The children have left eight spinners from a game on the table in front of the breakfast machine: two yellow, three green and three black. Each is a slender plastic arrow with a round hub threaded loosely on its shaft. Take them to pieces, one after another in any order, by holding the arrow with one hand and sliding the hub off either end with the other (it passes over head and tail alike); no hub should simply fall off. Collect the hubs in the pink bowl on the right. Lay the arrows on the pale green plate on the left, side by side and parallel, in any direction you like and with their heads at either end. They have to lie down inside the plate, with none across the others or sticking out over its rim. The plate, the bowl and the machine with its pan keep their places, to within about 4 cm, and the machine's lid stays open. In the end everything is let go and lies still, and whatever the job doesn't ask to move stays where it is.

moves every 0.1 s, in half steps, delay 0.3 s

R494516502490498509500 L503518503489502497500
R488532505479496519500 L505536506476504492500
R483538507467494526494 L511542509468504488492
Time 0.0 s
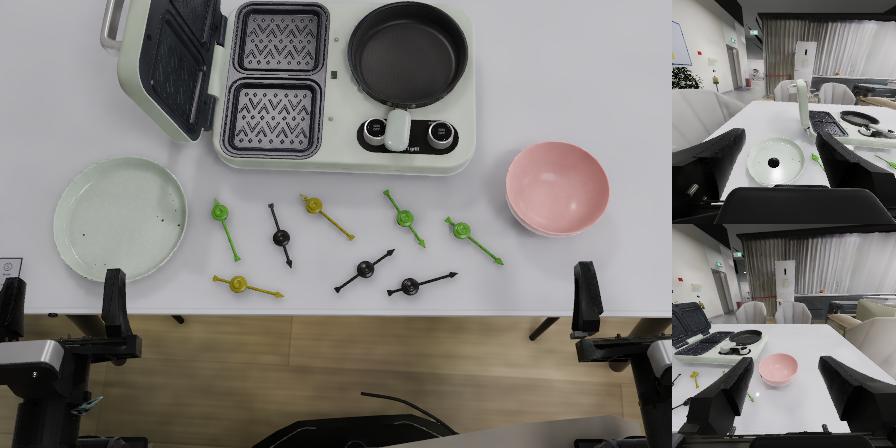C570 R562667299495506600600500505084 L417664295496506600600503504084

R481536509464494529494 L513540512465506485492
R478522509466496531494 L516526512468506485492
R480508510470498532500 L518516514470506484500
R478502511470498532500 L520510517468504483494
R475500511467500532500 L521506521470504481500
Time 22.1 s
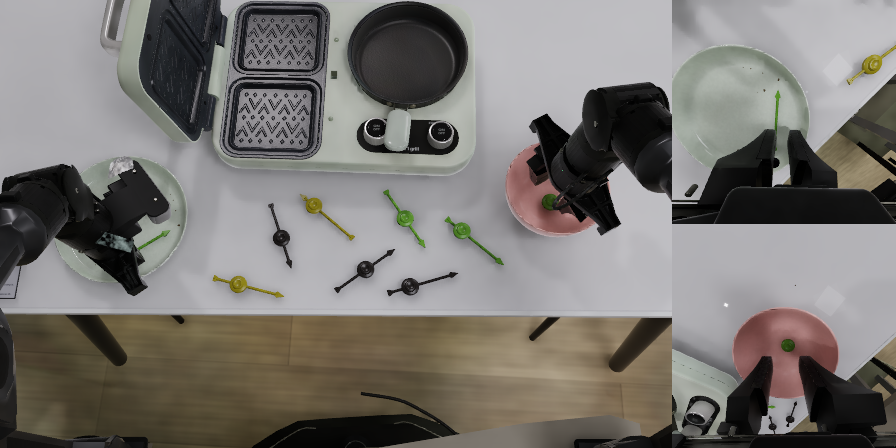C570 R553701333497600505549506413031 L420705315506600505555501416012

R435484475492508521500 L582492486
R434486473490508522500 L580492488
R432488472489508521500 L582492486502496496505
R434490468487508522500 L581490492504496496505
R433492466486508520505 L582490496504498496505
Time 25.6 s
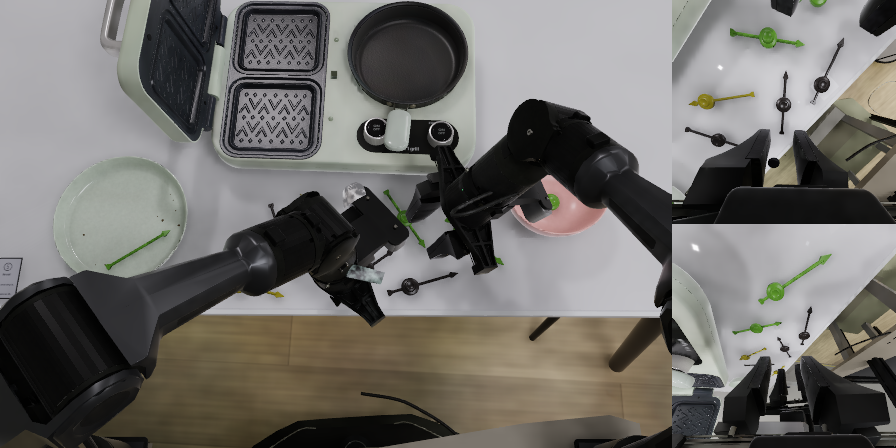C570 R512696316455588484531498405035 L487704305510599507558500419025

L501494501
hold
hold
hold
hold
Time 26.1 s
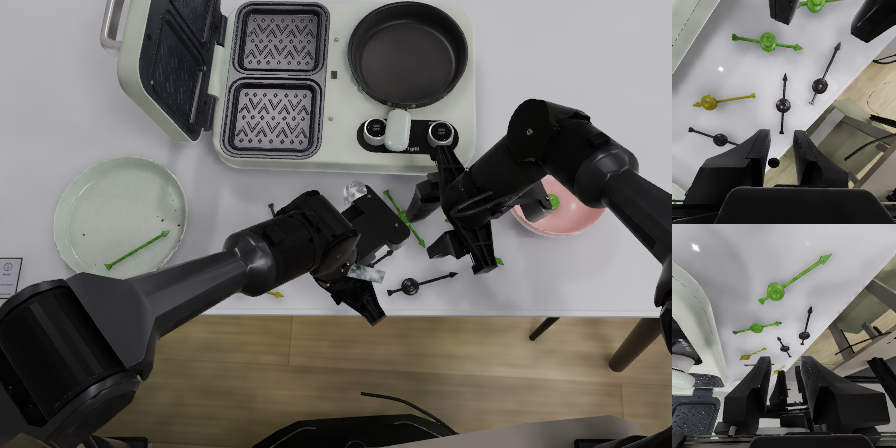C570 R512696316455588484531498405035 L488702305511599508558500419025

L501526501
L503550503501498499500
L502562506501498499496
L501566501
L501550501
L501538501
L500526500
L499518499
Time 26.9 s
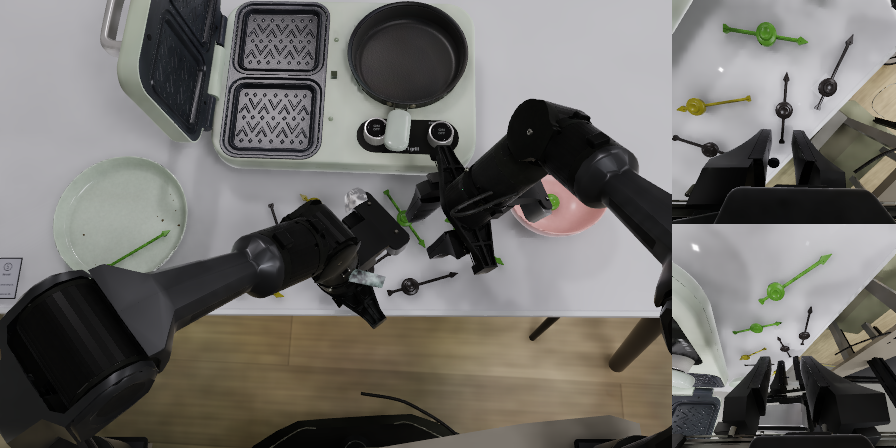C570 R512696316455588484531498405035 L488710306511599509559501419022

L499516499
L499514499
L499514499
L499514499
L499512499
L499508499
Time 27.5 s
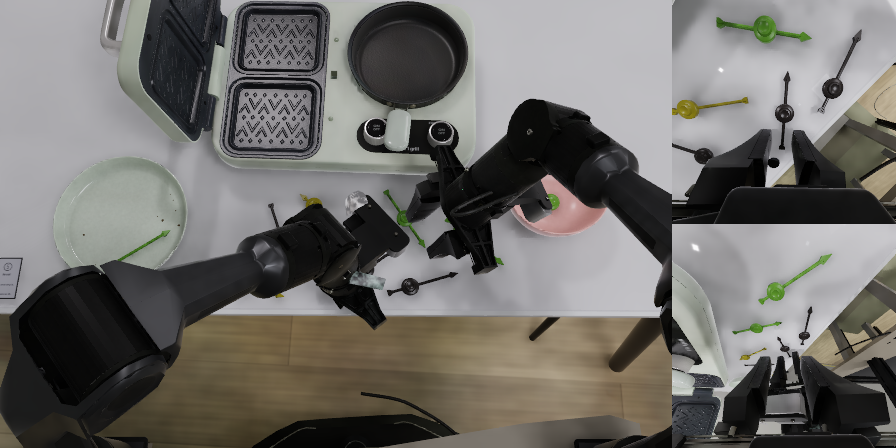C570 R512696316455588484531498405035 L488712306511599509559501419022

hold
hold
L500502500500500500479
L500502500500500500479
L499502499500500500493
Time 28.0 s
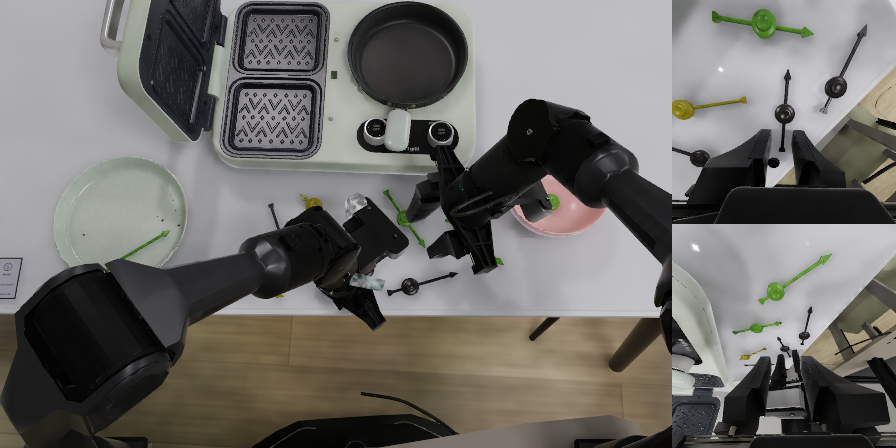C570 R512696316455588484531498405035 L488713306511599509559501419022

hold
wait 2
R486500496 L497486500502504496499
R474500491 L497472500503508492499
R461500486 L497464503507518483499
R457500488 L501456507511526474499
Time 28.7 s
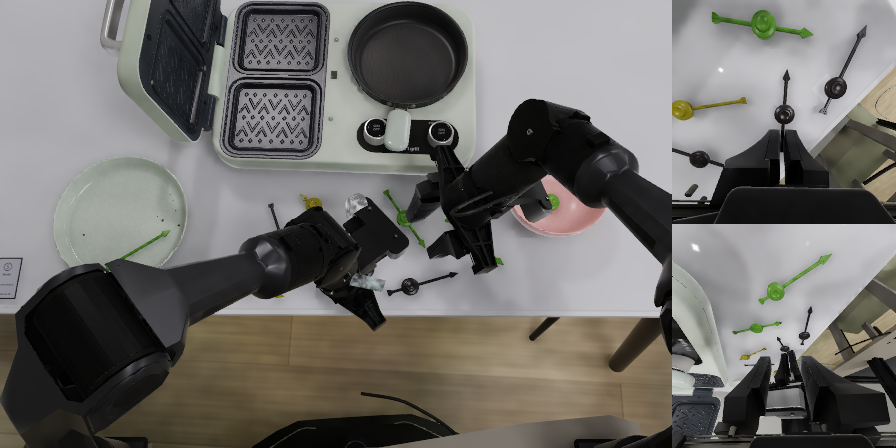C570 R512696316455588484531498405035 L488713306512599509559501419002

R468500497 L505464512510520475499
R472500501 L505468514513518475499
R472500501 L503470516511516477499
R472500501504504502500 L502468517514516477499
R477500501504504502500 L503472516511512482499
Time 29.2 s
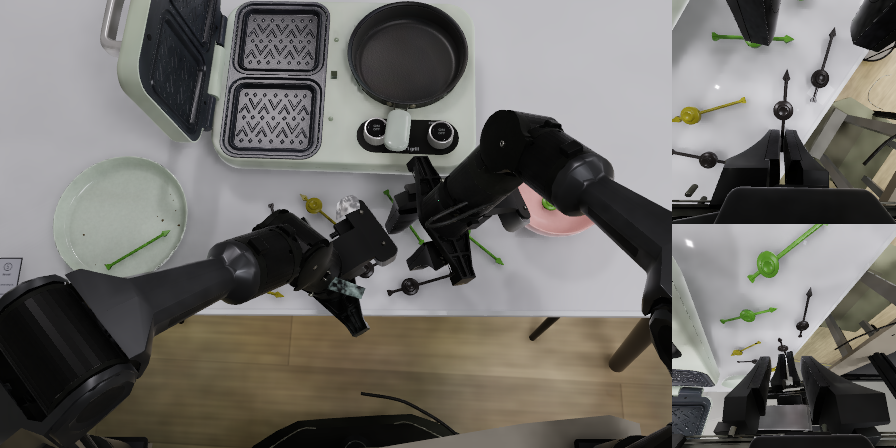C570 R505696313456588482533497406035 L487709305524597510546498411002

R481500503504504502500 L506474516511510482499
R481498503504504502500 L505474517511508482499
R479498503 L503474519512510481499
R477498504 L503474519512510481499
R478498506504504502500 L502474517512508484499
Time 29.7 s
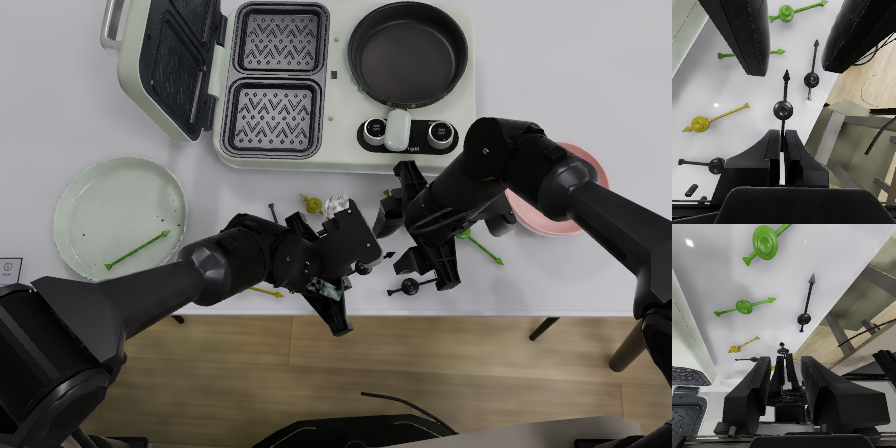C570 R501696311456588482532497405035 L486707306534593511537498407002

R485498508504504502500 L505478514508504488499
R492498509504504502500 L505482512506500492499
R495498510504504502500 L506484510503498495499
R495498510505504503500 L506486510503498495499
R497498508 L506484510502498493499
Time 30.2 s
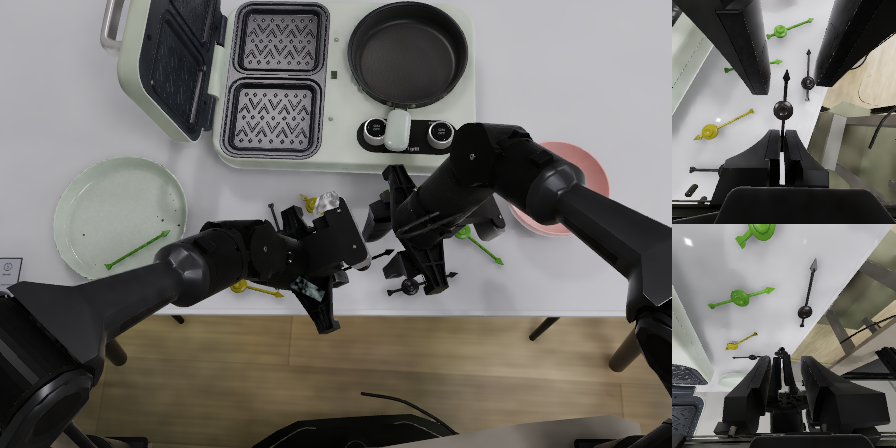C570 R498696310456588482532497405035 L486705307543590513529500404002

R497500505 L505484509502498493499
L505486509502496496499
L504492504
L505496503
L504496502
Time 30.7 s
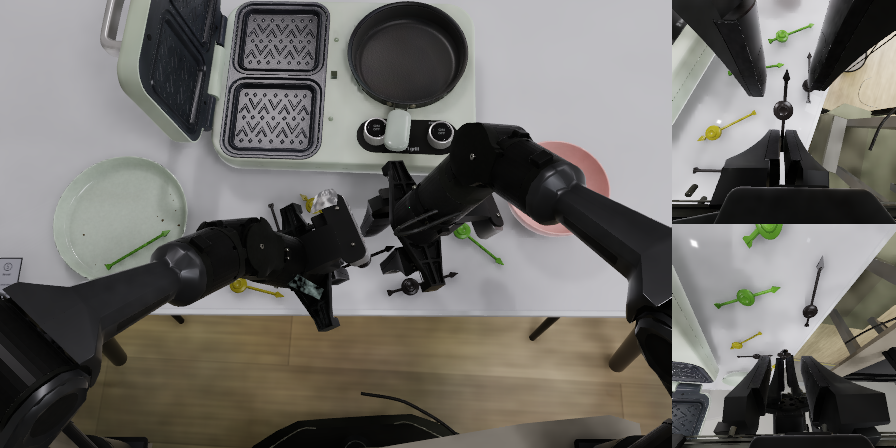C570 R498696312455588485530499405035 L486704308544588514530501405002

L501496501
L501498501
hold
hold
hold
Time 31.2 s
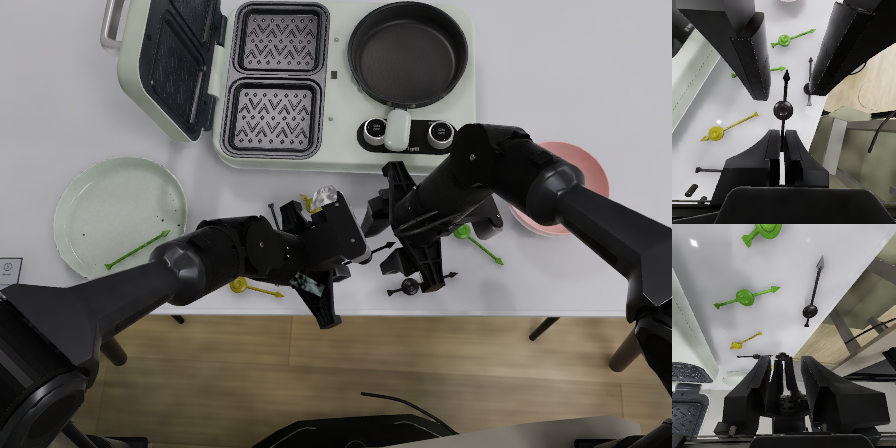C570 R498696312455588485531499405035 L486703309545588515531501405002

hold
R487512498
R476526497499498501500
R470532497
R472536495
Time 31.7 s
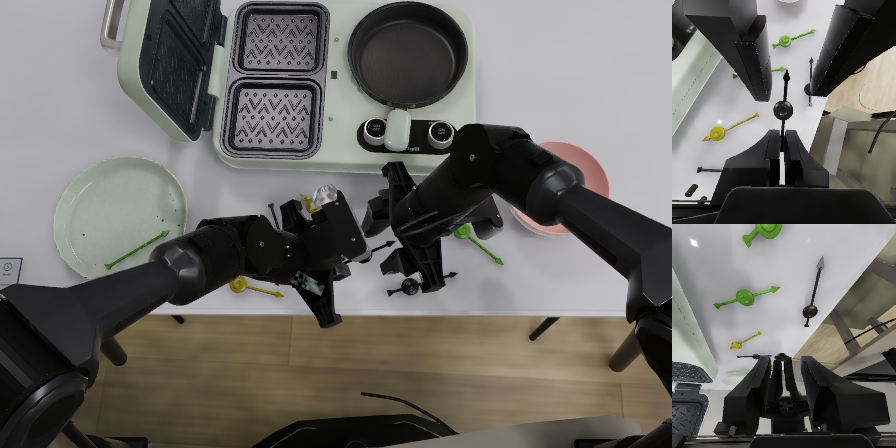C570 R498696312455588485531499405035 L487703309544588515531501405002

R480526499
R487516501
R493508501
R496504501
hold
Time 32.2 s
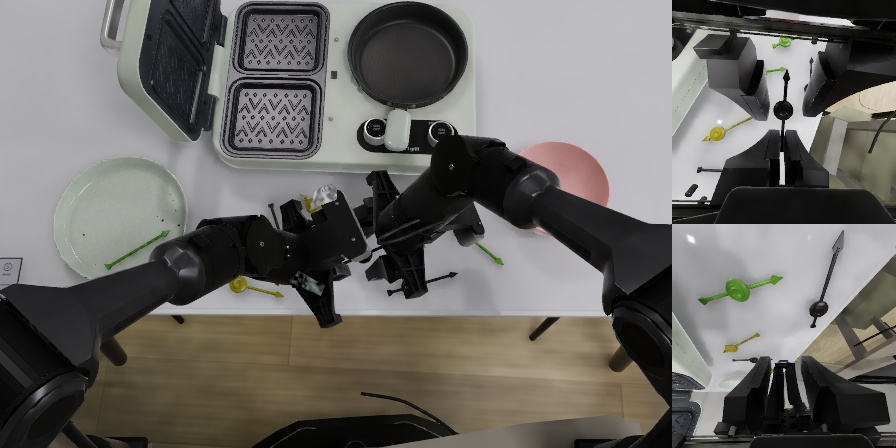C570 R493702311455588484531499405035 L487703309544588515531501405002

hold
hold
R497500500500498500477
R499500501500498500477
R499498501500500500488
R500498500500500500494
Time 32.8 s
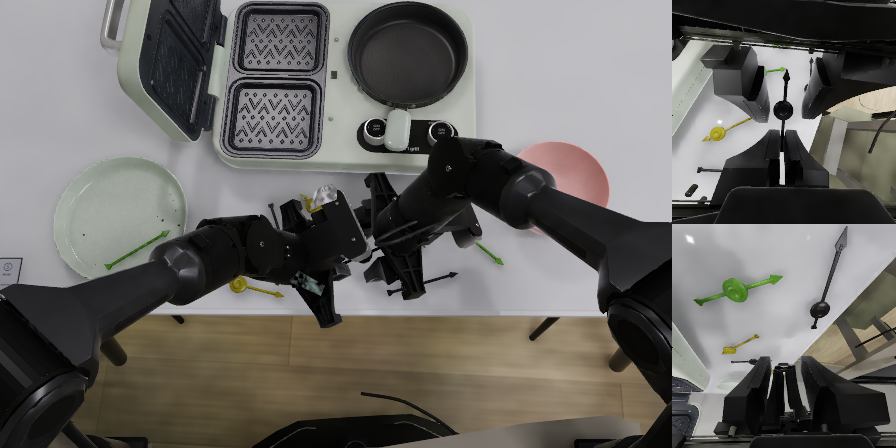C570 R493702311455588484531498405025 L487703309544588515531501405002

R501500499500500500493
R501500499500500500493
R504498499500500500504 L496502498
R508496501 L492504497
R514494504500500500490 L485508495
R518492503 L481510493
R524490506499500499504 L476512492
R528488507 L474510491
R528488507 L475510490
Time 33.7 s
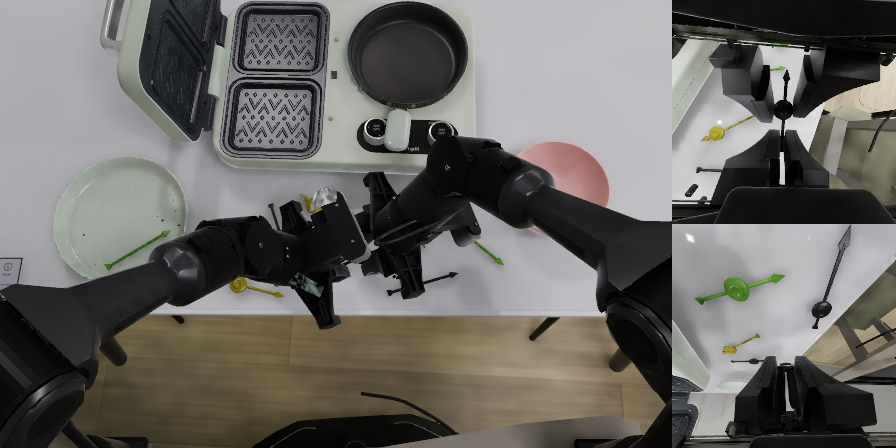C570 R493702311455588483532499405019 L486703308545588515531501405002

R527488506 L476510492
R524490506 L479510492
R525492504 L481510490
R525492504 L481510490
R524492503 L481510490
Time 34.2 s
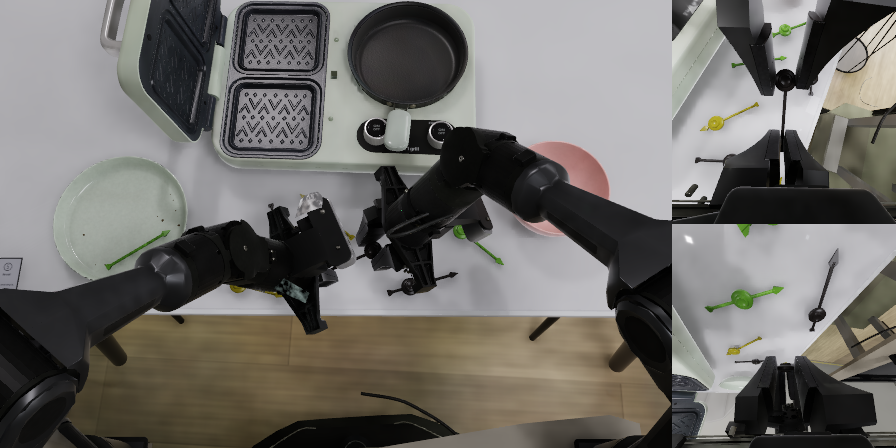C570 R496701312454587483531498405020 L482705307545588515531501405002

R520494501 L484508491
R516496500 L489506491
R513498497 L493506493
R512498495 L495504494
R509500495 L495504494
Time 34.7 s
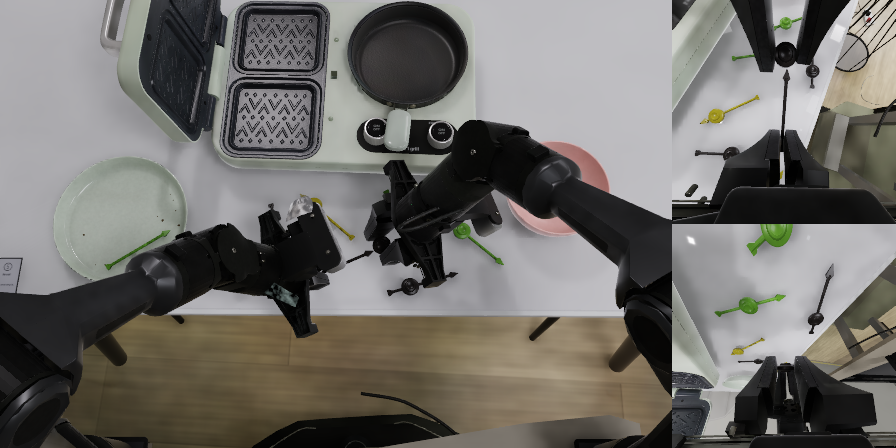C570 R498700314454587484531499405020 L480706307545588516530502405002

R506502495 L495504497
R503502497 L495504497
L497502497
hold
hold
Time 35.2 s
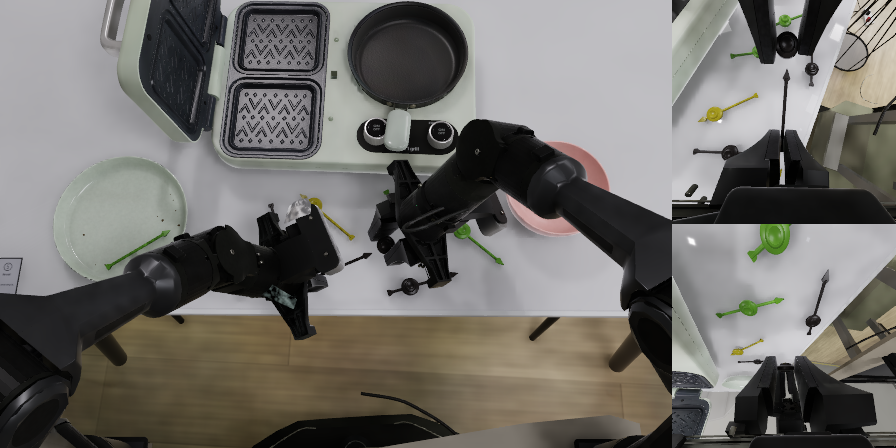C570 R500699313455588483532498405020 L479706306545588515531501405002

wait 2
R524496508507492496500 L473500505496498504499
R548492518515484492500 L444498509494496508499
R567490524519478488500 L421498511492494512499
R572490527521474487500 L413500505489494515499
R572490527521474484500 L412500503489494515499
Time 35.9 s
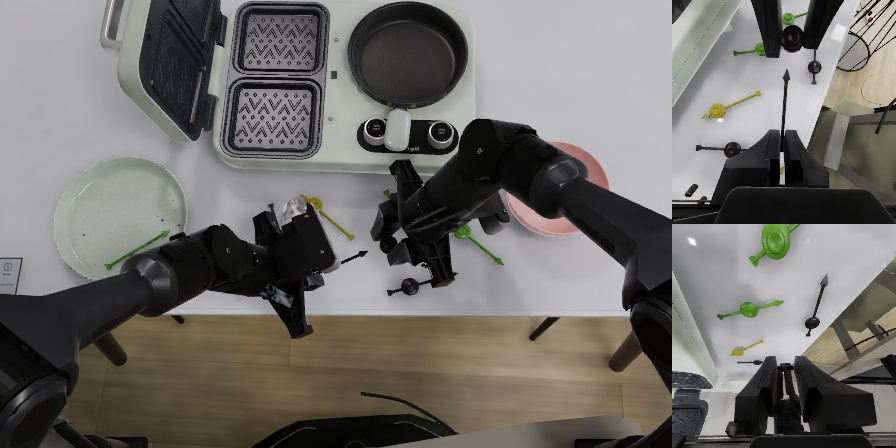C570 R502699314456588484534500406020 L477706307544588516532502405002

R573488528521474484500 L413500502489494515499
R573486531521474484500 L413500502488494513499
R573486534521472484500 L412502503486492515499
R573488537521472484490 L412502503488492516499
R573492537518472484490 L412498506489492515499
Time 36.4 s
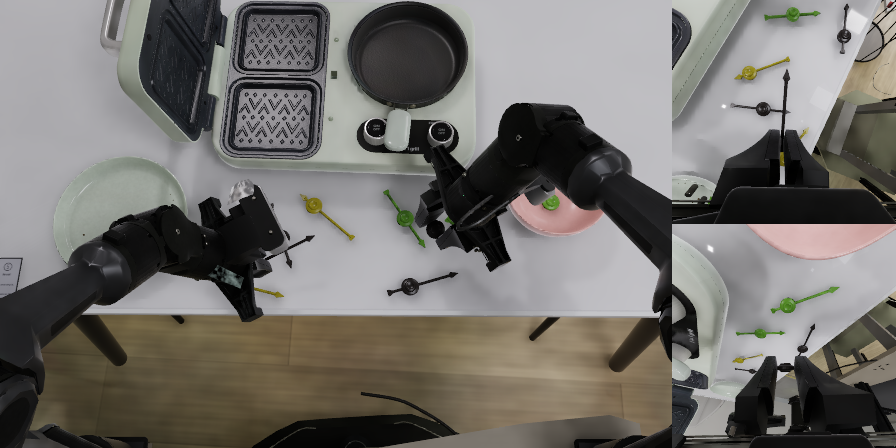C570 R516697318467594489550507413020 L460704311535592516538501407002

R573494540518472484504 L413496508489492515499
R574496541519470483500 L413496510489492515499
R575498543518470481500 L413498508489492515499
R577498541518470481490 L413498508489492515499
R577498541517470480490 L412500506489492515499
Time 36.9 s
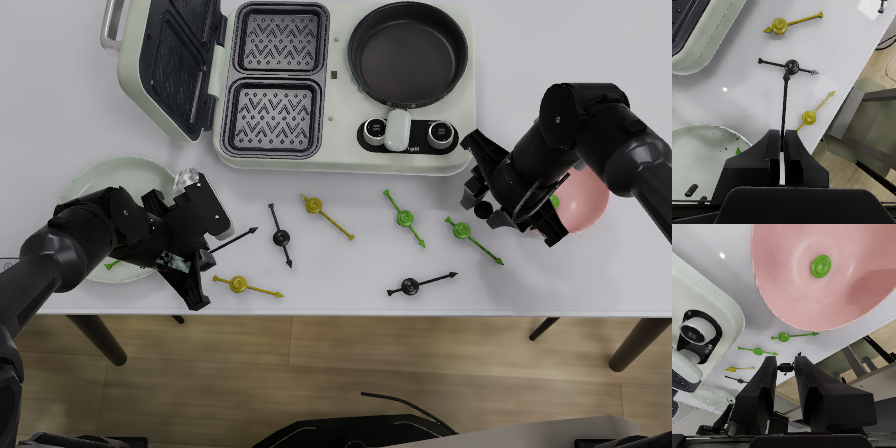C570 R531695324477597494566511426020 L442703313526596512544500410002

R578500543517470480504 L410502505489492515499
R575510543515470478500 L410510505486492515499
R570518540515474478490 L418514504486494515499
R552520534511480482490 L439516501488496511499
R536530532511484485504 L455524497490498509499
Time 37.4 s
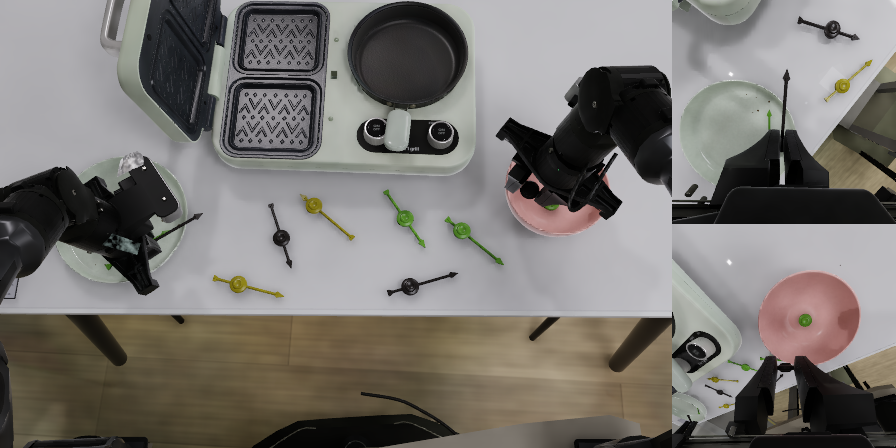C570 R546694330487599500580510441020 L424701316516598512551502414002

R524538527511486488500 L465532496490498506499
R518540524509488489490 L469534498491498508499
R517538519508490491490 L470532500493500507499
R514528519507494493504 L477524501495500507499
R512524519507496493500 L484522500
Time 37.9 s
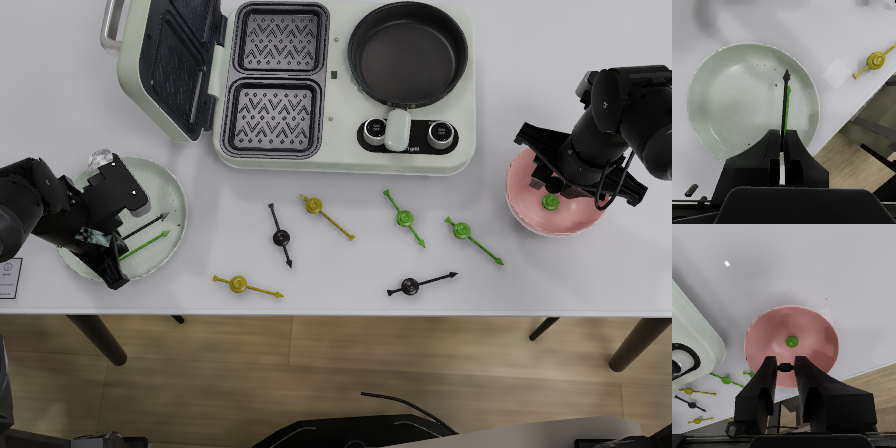C570 R553699333495600503588505453020 L413704316510599507555500416002

R510522518507496493490 L489522499
R509524516506498495490 L492524497
R508526515506498495504 L493526495
R506526516506498495500 L495528494
R506522516506498495490 L493524493496502501499
